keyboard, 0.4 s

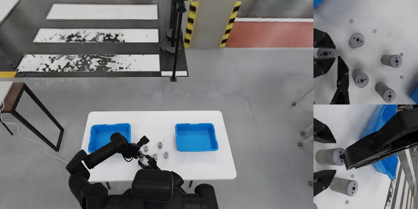R -87 1409 467, -58 47 66, 75 0 66, 53. L -92 1359 486, 26 94 24, 66 1 -75, 19. Camera 1458, 1 83 56, 100 -1 0

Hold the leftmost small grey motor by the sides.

R> a6 f6 w6 x2 L> d1 f3 s1
